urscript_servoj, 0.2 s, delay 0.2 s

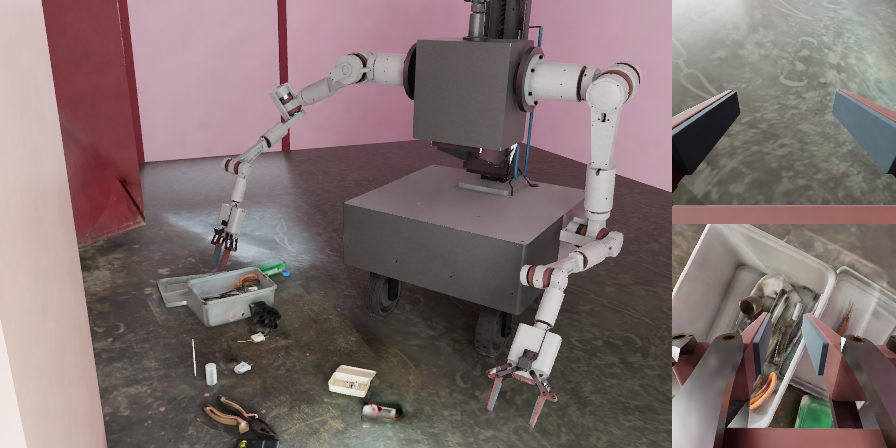R joints 89 -24 -109 -83 63 46 4, 412 -681 150, 39 -5 -92, -1 -100 4, 29. L joints -80 -89 101 -102 12 47 -19, 639 401 175, 73 1 -69, 4 -100 3, 78. Torso joints 31. Base. Camera 1655 728 955, -75 -56 -34, -60 80 0
servoj([1.5611, -0.4147, -1.9066, -1.4440, 1.1026, 0.8044, 0.0616]) # right
rq_move(160) # right
servoj([-1.4024, -1.5464, 1.7638, -1.7798, 0.2122, 0.8151, -0.3292]) # left
rq_move(1) # left
set_torso([0.031])
set_base([0.000, 0.000, 0.0000])

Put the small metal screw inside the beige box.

servoj([1.8250, -0.5300, -2.0258, -1.4953, 1.0602, 1.1044, -0.1484]) # right
rq_move(156) # right
set_base([0.000, 0.000, 0.0001])
